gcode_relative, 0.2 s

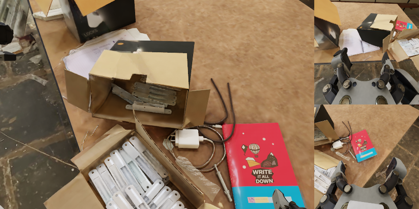R 458 -338 260, 79 22 -57, 29 -96 2, 121. L 362 427 264, 82 -45 -36, -46 -89 6, 91. Camera 196 -203 714, 46 37 -81, 63 -78 0

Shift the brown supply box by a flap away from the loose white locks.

T2 G91 G1 X5.4 Y-22.1 Z-6.2 A-0.3 B5.8 C-5.1 S90.1
